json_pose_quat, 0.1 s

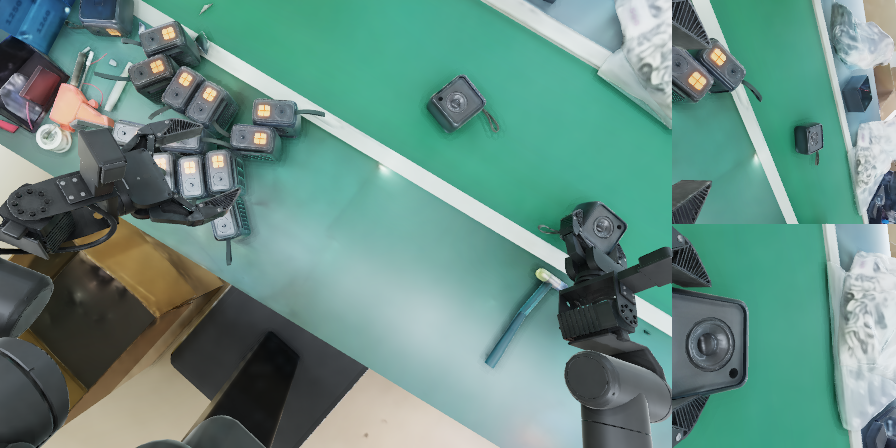R 657 -241 50, 76 11 -63, 9 -99 -6, 89. L 263 329 221, 78 -22 -59, -26 -97 2, 108. Camera 296 127 749, 1 2 -100, 69 -72 -1
{"right": {"position": [0.657, -0.241, 0.050], "rotation": [0.048, -0.904, -0.026, -0.425], "gripper": 0.089}, "left": {"position": [0.263, 0.329, 0.221], "rotation": [0.068, 0.884, -0.112, 0.449], "gripper": 0.108}}

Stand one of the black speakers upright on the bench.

{"right": {"position": [0.629, -0.227, 0.060], "rotation": [0.064, -0.926, 0.022, -0.370], "gripper": 0.048}}
